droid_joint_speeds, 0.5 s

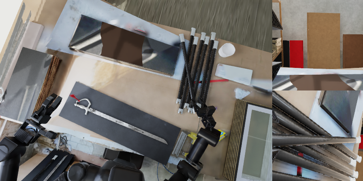R joints -27 -36 -1 -79 -9 41 46, 633 -398 91, 72 36 -59, 44 -90 -1, 45. L joints 106 36 99 -120 6 -36 4, 327 500 423, 96 -19 -18, -18 2 -98, 54. Camera 417 52 1190, 11 4 -99, 31 -95 0

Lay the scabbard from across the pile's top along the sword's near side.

[-0.08, 0.03, 0.05, 0.12, 0.03, -0.05, 0.00, 0.55, 0.01, 0.03, 0.02, -0.04, -0.01, 0.07, -0.01, 0.47]
